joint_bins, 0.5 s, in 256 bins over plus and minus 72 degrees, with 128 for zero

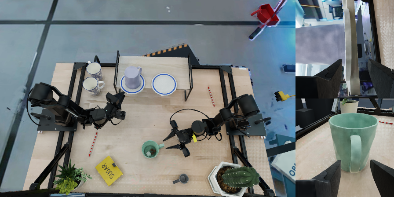R joints 14 110 20 74 -7 -2, -120 -76 71, -36 89 -27, 93 37 1, 35. L joints -8 93 16 70 -64 83, 113 153 147, 83 -56 -6, -5 4 -100, 31. Camera -289 16 1026, 40 1 -92, 2 -100 0

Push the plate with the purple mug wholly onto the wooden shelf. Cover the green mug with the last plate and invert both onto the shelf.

128 132 133 126 128 128 0 139 138 132 136 140 131 101
